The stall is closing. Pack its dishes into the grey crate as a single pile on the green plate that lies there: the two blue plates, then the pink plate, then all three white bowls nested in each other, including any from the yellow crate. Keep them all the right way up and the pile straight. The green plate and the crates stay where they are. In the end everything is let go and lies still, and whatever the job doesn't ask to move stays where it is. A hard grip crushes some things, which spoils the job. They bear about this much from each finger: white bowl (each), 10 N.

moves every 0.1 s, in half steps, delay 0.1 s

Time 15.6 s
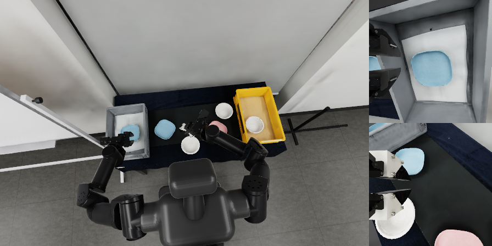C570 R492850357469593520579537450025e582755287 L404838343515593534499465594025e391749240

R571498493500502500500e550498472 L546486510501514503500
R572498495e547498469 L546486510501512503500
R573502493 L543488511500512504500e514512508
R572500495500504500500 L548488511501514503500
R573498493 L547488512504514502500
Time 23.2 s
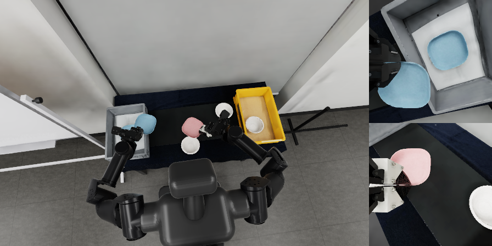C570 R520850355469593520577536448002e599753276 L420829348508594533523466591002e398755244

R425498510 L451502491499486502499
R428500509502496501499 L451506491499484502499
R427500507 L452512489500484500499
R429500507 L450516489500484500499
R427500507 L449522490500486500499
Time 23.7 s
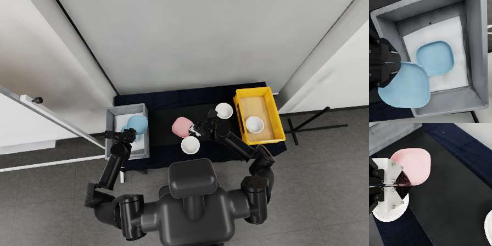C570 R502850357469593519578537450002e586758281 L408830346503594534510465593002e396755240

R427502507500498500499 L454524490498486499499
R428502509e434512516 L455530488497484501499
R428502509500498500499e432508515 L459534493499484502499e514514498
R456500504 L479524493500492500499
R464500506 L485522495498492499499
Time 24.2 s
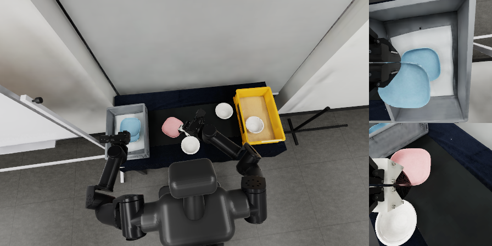C570 R484851357468593518579537451002e572761284 L397836344498594534499466594002e397756239

R464506508501498498499 L482524496500490500499
R454502505 L484526497500490500499
R471500507 L489518495
R480502506 L492516499500496500499
R480502504 L494514499500496500499
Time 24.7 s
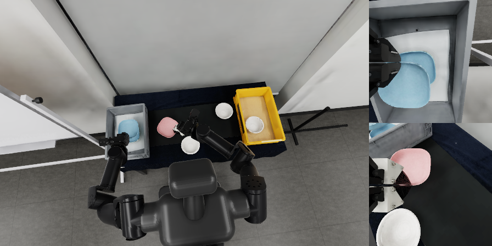C570 R476852358469593518580536451002e565760287 L394841343497594534492466594002e399757239

R479500504 L495514498497496501499
R482500505e488486517 L494512499
R486500507e492484518 L497512501500496500499
R489500506 L498512499
R489502506 L498512499
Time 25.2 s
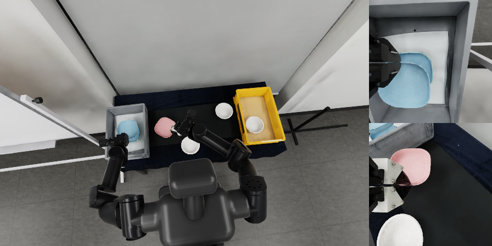C570 R472853359469593518580536451002e561759289 L392844343495594533489466593002e400758240

R483500503 L495510498499498502499
R489498504 L498506499
R498496504 L502504501
R502498505
R500498504
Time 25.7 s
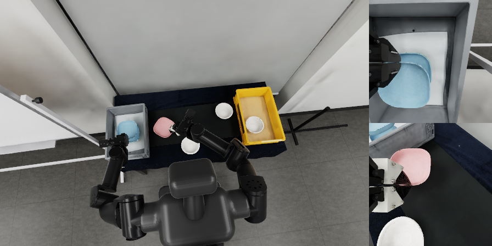C570 R470853359469593518580536451002e559758289 L391846343494594533488466593002e401759241

R501498503
R501498503
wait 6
R499520502498498499499 L502520501
R499540502 L502540501
R501554498 L503556497498498499499
R501558494 L499558497
R502548495 L499546497
R502536496 L497532497
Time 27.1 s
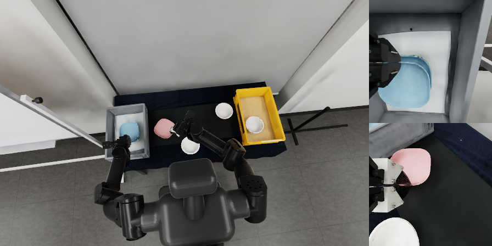C570 R470864360468593518580536452002e555758290 L392857344494594533487466593002e405761244

R499518497500500500525 L498514499498500499525
R499506497500500500525 L500504500498500499525
R499502497500500500521 L500500500500500500520
R499502497500500500510 L503502499500500500508
R500502496
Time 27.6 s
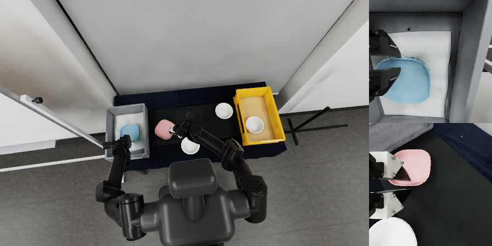C570 R470867360469593518580536452023e553757290 L392859344494594533487467593024e406761246

R500502496
R502504496e502494505
hold
R506484501 L501480492
R508466497 L502460486
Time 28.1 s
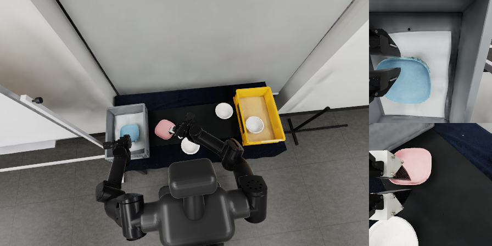C570 R470867359469593518580536452025e554757290 L392859343494594533487467594025e406761245

R510448493 L500430491
R509438489 L501412494
R501434494 L502412501e484492468
R495438496 L501420503e488496477
R495466496 L498454504
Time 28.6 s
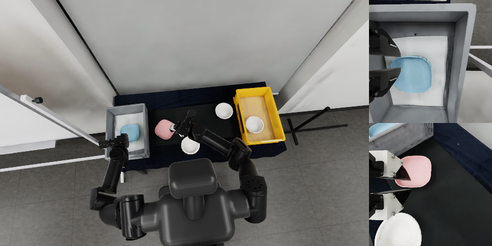C570 R473853358469593518580536452025e562757290 L393841340494595532487468594025e401759238

R495490496 L496482505
R498502495 L496498500
R498502495
R498502495
R499502493
hold
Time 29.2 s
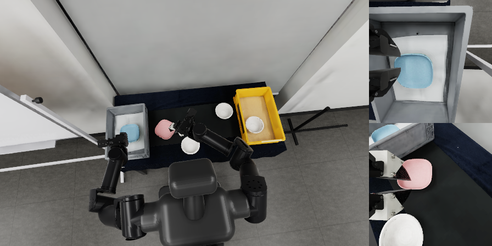C570 R472850358469593518580536452025e564757290 L393838341495594533487467593025e400759236

hold
hold
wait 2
R521498507499506502500
R544496513499512502500
R565498516500516500500 L514498502500504500500
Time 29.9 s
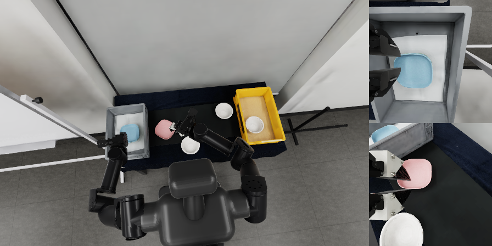C570 R475849359468593519579537450025e566757290 L392837341494594533487467593025e400758236

R567500513500516500500 L529496504500510500500
R567498513502518501500 L542492508500514500500
R567496513502518501500 L547490508500514500500
R568498511500516500500 L548490511501514498500
R569496513500518500500 L551490510501516498500
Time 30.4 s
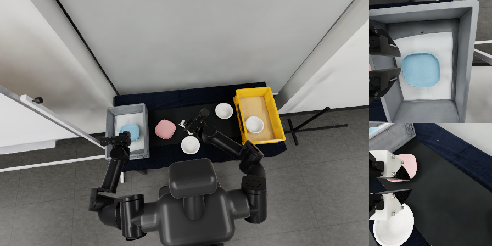C570 R491848363471593525570538439025e577759285 L399836342497594533495467594025e400759237

R568496515500518500500 L551490510500516500500
R567496513500516500500 L551490510502516501500
R569498513502518501500e528508471 L551490510503514499500
R569498513502518501500e525510469 L551492508501514498500
R568500511500518500500 L552492510501516498500
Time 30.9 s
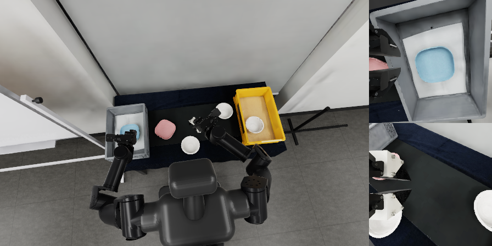C570 R508846368475592530559539430025e585759280 L410833344502594534507466594025e401759238

R568498515500518500500 L552494510500516500500
R570496516502518501500 L551496510500514500500e517510512
R568498515502518501500 L552498510501514498500e517512510
R569500513500518500500 L549502509501514498500
R566498514499516502500 L544506509500514500500
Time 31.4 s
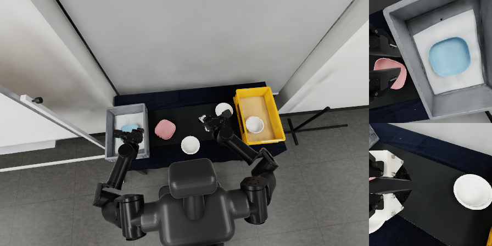C570 R525846372480592535547540422025e592759275 L422832347506594533519466592025e404760241

R568498515502518501500 L548514506500516500500
R570498516502518501500e513504477 L550516507500516500500
R567502513500516500500e510506478 L545520507500514500500
R570502514500518500500 L543522506501514498500
R570504514500518500500 L540528505500514500500
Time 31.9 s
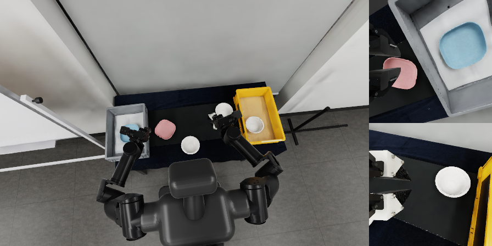C570 R541844377484591539535542416025e596759271 L433835349511594533530466589025e407761245

R572504515500518500500 L537532506500514500500
R572506515502518501500 L535534505500516500500
R570508514502518501500 L530536502500514500500
R544508505498512499500 L520524500498508499500
R538508504500510500500 L516522498498508499500
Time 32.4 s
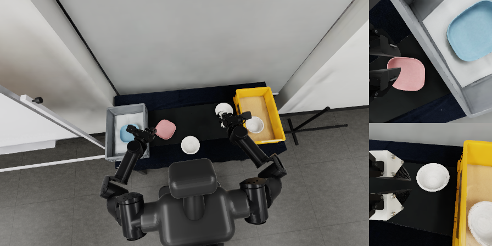C570 R558845381490590542522543412025e599758269 L441843350515594531540465585025e409762249

R541506507500510500500 L516522503500510500500
R545510507500512500500 L519526502500508500500
R529506504500508500500e496506494 L513516501
R522506501500506500500 L512512499500504500500
R520508500499506502500 L511512500500506500500
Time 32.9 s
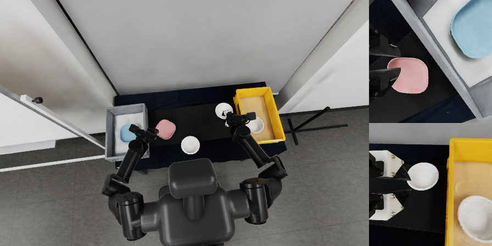C570 R566846383493590543515544411025e599758268 L443848350516594530545465582025e411762252

R522508501 L513512499500506500500
R519506502498504499500 L509510500
R517506501498504499500 L511510500500504500500
R516504503500504500500 L511510500
R516504503500504500500 L509510500500504500500
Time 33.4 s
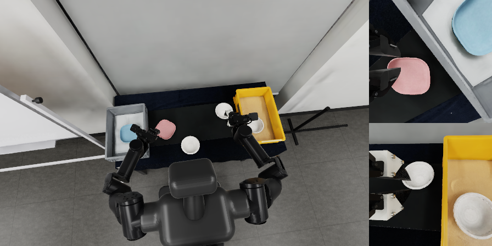C570 R570847384494590543511543411025e599758268 L445850351517594530548465581025e412762253

R513504501 L509508500
R507504499 L506506501
L506502501
L505502498
L505500498
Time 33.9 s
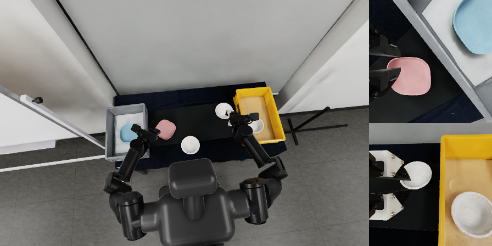C570 R572847384495590543510543410025e599758268 L445851351518594530549465580025e413762254

L505500498
L504500500
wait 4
R501522503502502501500 L503522499
R502544505 L503544499
R500562504 L501560498497498501500
R498566510 L500562504
R497550516 L504550506
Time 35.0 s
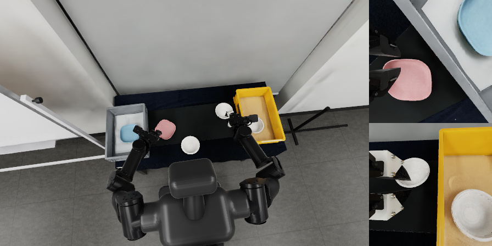C570 R573856386495590544509544411025e596759269 L447860351518594530548465580025e417763257

R497540516 L501540507
R497518512500502500482 L498522505500498500475
R497506503500502500482 L496508500500498500475
R497500501500500500487 L496502500498500499483
R497500501500500500495 L496500500
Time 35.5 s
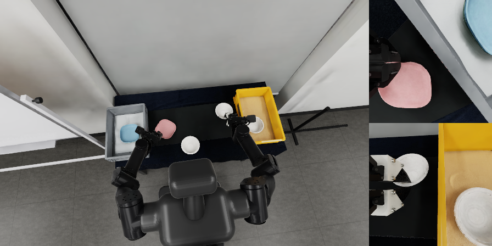C570 R573863388495590544508544411011e592760273 L448867353518594530548465580002e421763261

L496500500
L496500498
L498500499
R500480500 L498476499
R500462500 L498452499
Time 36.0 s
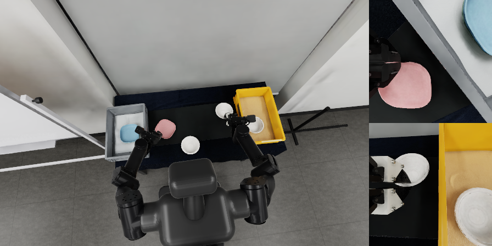C570 R572862388495590543508544410009e592760273 L448866352518594529548466581002e421763261

R497436503 L502420505
R493422501 L504400506
R478424501e505502489 L505400509e479504469
R468436499e495508491 L503408508e487504475
R475468497 L504448506
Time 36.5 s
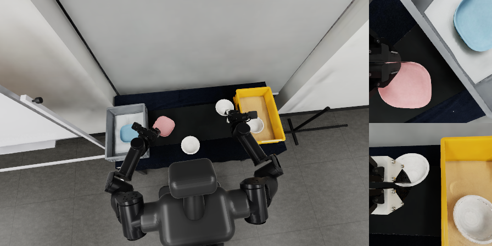C570 R570846388496590543508544410009e595759271 L447846352517594528548467581002e414763255

R487490499 L501480507
hold
hold
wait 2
R478502490500496500500 L489490500502496501499
R456502480501492498500 L479482497502492501499
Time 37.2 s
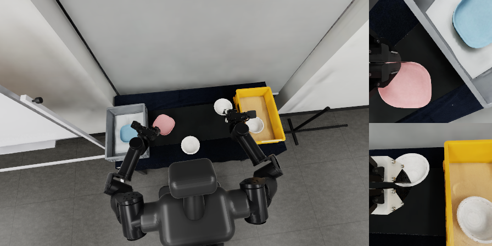C570 R567844387495590544508544411009e594760270 L447841352518594529548466581002e413763253

R437504474498488499500 L471476496500488500499
R430506471498488499500 L469474495500488500499
R433502474500488500500 L469474497500488500499
R430502471499488502500 L467474496500488500499
R434502470500488500500 L465476495500488500499
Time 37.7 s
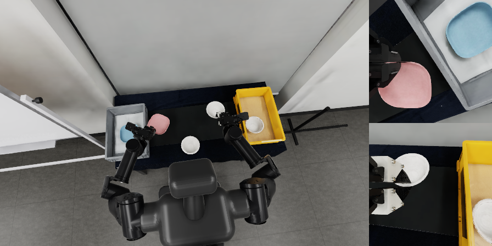C570 R552844382492590543517544412009e592762269 L440836351514594531539466585002e410763249

R432502471500488500500 L463478494500488500499
R431502469500488500500e474518488 L463480494500488500499
R432502471500488500500e473518488 L463482494502488501499
R431502469499488502500 L461486493502488501499
R434500472500488500500 L459488493500488500499
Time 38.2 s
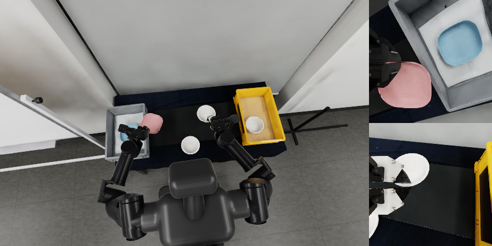C570 R536844375488590542526544414009e587766266 L430831350510594533530466589002e407762245

R432502471498488499500 L459490494500486500499
R430502471497488501500 L459490494500486500499
R430498475500488500500 L458494492500488500499
R433498474502488501500 L457498494500488500499
R429500472500488500500 L457502494500488500499
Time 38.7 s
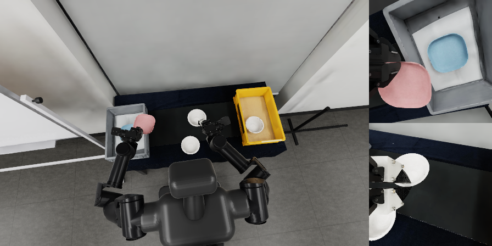C570 R520844368484590540534543417009e582768266 L419828348507594533519466592002e405761241

R434500472500488500500e469512495 L458504492500488500499
R431500473500488500500e469512495 L456510491500486500499
R434504470500490500500 L458512492500486500499
R433506470500488500500 L458516492499488502499
R434504472500488500500 L458518492499488502499
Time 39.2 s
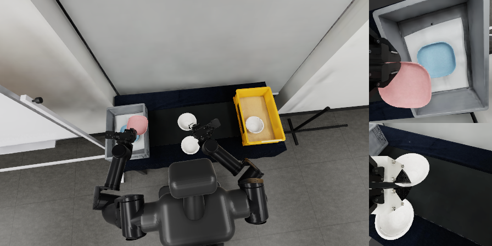C570 R503845361480590539542543421009e575770265 L409830346503594534509466594002e403761239

R435504475500488500500 L459522493500486500499
R434504472498488499500 L459524493500486500499
R434506472498488499500 L464528492498488499499
R435506475500488500500 L468530492498488499499
R461504485500492500500e493494516 L482520496500492500499
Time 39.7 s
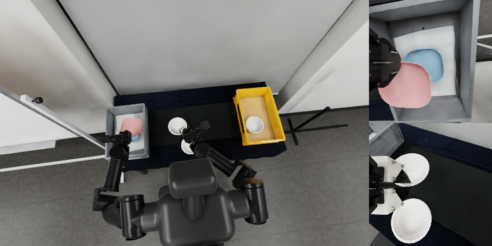C570 R487846354477590536550543425009e568771266 L399836344499594534499466594002e403761238

R466504487500494500500e495492520 L486516498500492500499
R467504491503494499500 L484520497500492500499
R461506485500492500500 L482522496499492502499
R474504488 L487512499
R481502494 L493510501500496500499
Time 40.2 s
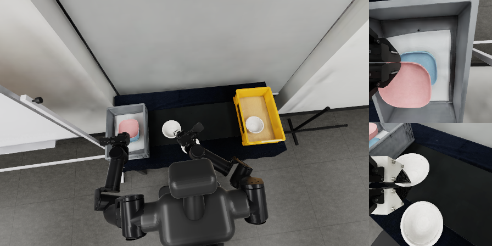C570 R478847350475590534554543428009e564771269 L395840343496594533492467594002e404762238

R481504494500496500500e496492518 L493510501
R477504492e499490522 L494510499
R486502498 L494508499500496500499
R488504497501496498500 L496508500
R485504493 L495508502
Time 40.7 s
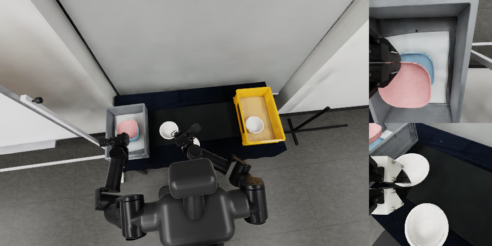C570 R474848348474590534556543429009e563770272 L393843343495594533490467594002e405762239

R485502495 L493508501500498500499
R486502496e500492515 L496506500
R494500499e504492515
hold
R503500503
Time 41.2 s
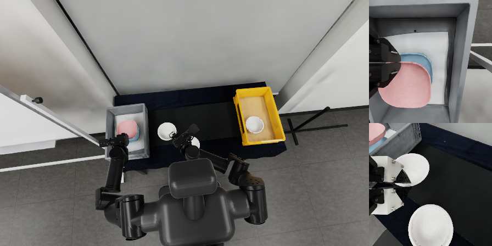C570 R471848347474591533557542430009e562769273 L392844343495594533489467594002e405762239

hold
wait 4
R500522500500498500500 L499520502
R502542501 L497540501502498501499
R503556497 L500556496
R501560494 L502560495
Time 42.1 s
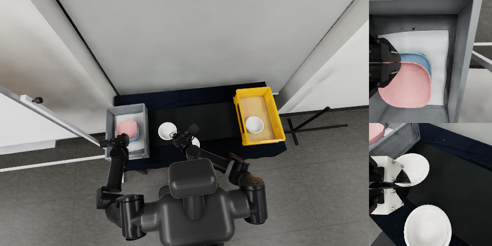C570 R471853349473590534557543430009e562769273 L392849344495594535488465593002e407763241

R497550492 L500548496
R501538494 L500534496
R498520495500498500518 L501518498497500501525
R498508495500498500518e503496508 L501506498498500499525
R498502495500500500514e503496508 L500502500500502500520
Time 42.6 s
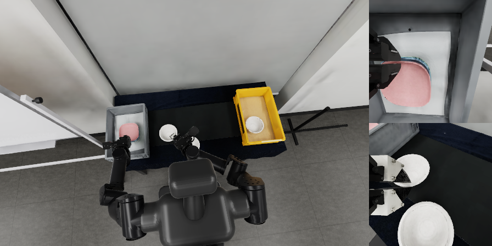C570 R471862348473590534558543431015e560769272 L392857343494594534487466593012e409764244

R500498500500500500507 L501502498500500500508
R497498501
hold
hold
hold
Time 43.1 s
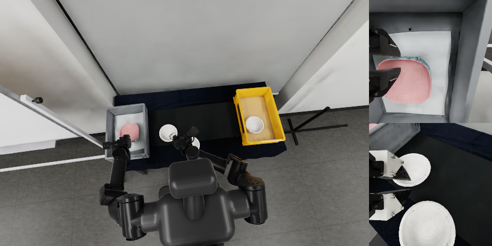C570 R471862347473590533558543431026e561769273 L392858344495594534487466593025e409764243

R504486495 L501480492
R507470490 L502460486
R508448488 L500432489
R508436486 L501414492
R503434493 L500412500
R499438497 L501420503e495498482
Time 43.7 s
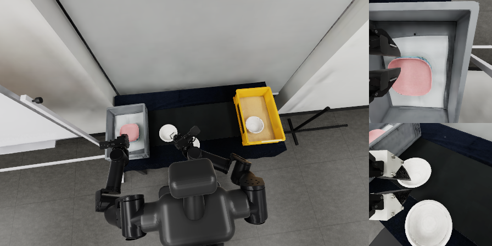C570 R473852345473591533558542430026e565769273 L392843340495594533487467593025e405763237

R497462503 L501456503e504504491
R498484505 L500486504
hold
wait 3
R525494503500504500500
R549490504500510500500
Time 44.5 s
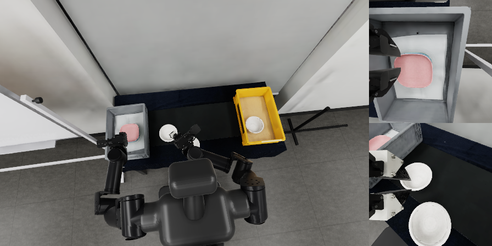C570 R473845345473590533558543430026e567768274 L392835341495594534487466593025e405762235

R568490504498512499500
R568490500498512499500
R571488503500514500500
R570488501500514500500
R572490502498512499500
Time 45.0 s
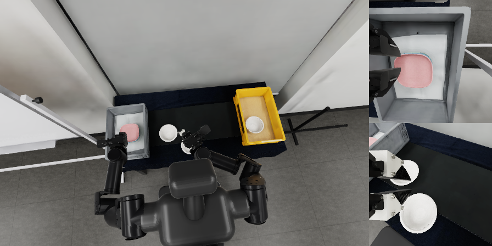C570 R490842347477590536550543424026e577767271 L392835341495594534487466593025e405762235

R571490503497512501500
R571490503497514501500
R572490502498514499500
R570490501498512499500 L511496500500504500500
R570490501497512501500 L524492500
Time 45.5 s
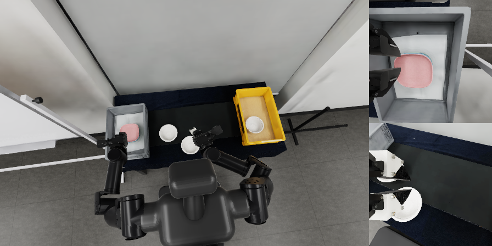C570 R508839348482591537541542419026e588765267 L393836341495594534488466593025e405763235

R572492502497512501500 L537488501502506501500
R571492503500514500500 L546490501503508499500
R571492503500514500500 L548494500503510499500
R570492501498512499500 L546494501503508499500
R573492502498512499500 L548496500503508499500
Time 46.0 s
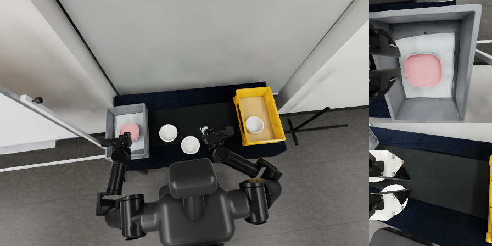C570 R526836349486591538531541414026e598761263 L401833341497593535493464593025e406764233

R571492503497514501500 L548496500502508501500
R571492503497514501500 L548498500502508501500
R573492504500512500500 L548498502503508499500
R573492504500512500500 L547500499503508499500
R573496502498514499500 L546500501503508499500
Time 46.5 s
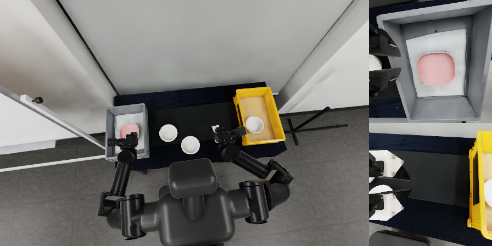C570 R544834351490592539521540411026e607756259 L412833341499593537499463593025e409765232

R573494504498514499500 L548502500501508498500
R572494502498512499500 L548502502503508499500
R573494502500512500500 L548502502503508499500
R573496502500514500500 L548502500503508499500
R573498502498514499500e516488474 L548504500503508499500
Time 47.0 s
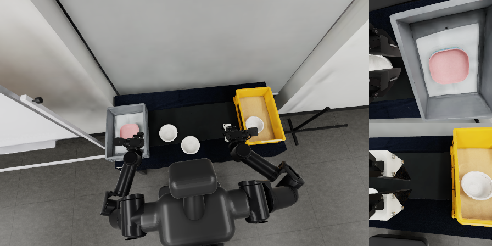C570 R562832352495592539510539409026e614750254 L423833341502592539505461592025e412767231

R573498504498514499500e513490475 L548506500503508499500
R576502501497514501500 L547508499502508501500
R576502501497514501500 L547508499500510500500
R578502502498514499500 L548508502501510498500
R575502503498514499500 L545508503503508499500
